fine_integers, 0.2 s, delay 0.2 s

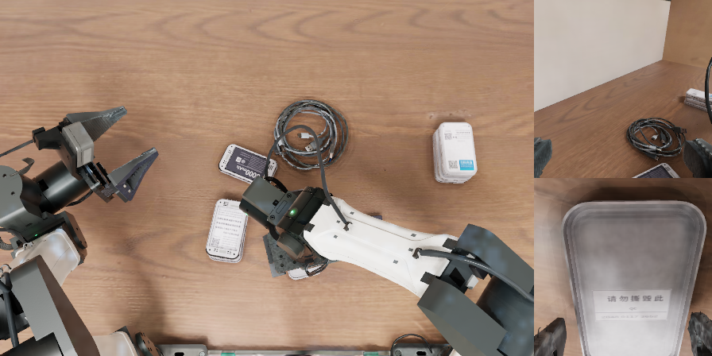R 182 -6 26, -1 -1 -100, 24 -97 0, 73. L 323 244 225, 61 -79 0, -79 -61 2, 75. Camera 26 38 890, 33 2 -95, 0 -100 -2
18219,-591,2621,31135,3787,-228,7317,32251,24417,22505,16764,-8033,16680,7512

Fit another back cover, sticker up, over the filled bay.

18361,-383,2937,31163,3819,-150,7384,32238,24409,22515,16764,-8034,16682,7636
